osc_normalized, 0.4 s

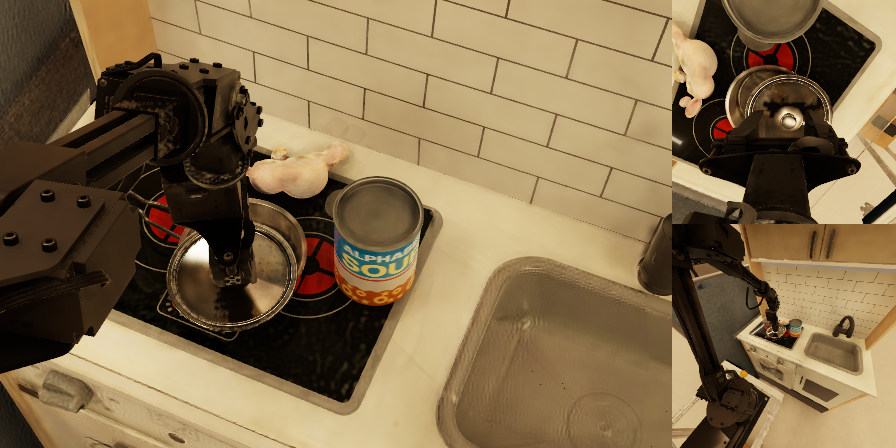R 323 80 65, 2 0 -100, -86 -51 -2, 39. Camera 21 -141 629, 51 24 -82, 42 -91 0

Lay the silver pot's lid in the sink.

[0.019, 0.022, -0.061, 0.013, -0.007, -0.001, -0.15]
